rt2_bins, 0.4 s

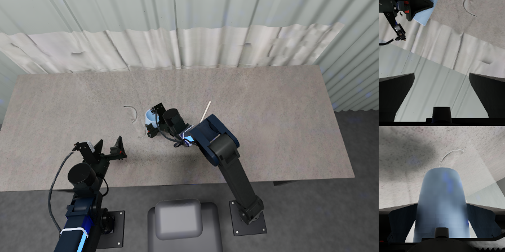R 410 96 100, 48 69 -54, -61 71 37, 72. L 278 225 264, 93 -18 -31, 4 92 -39, 84. Camera 26 -46 994, 37 -3 -93, -8 -100 0

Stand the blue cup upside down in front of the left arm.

0 119 116 154 169 170 117 86 135 105 117 75 153 111 0
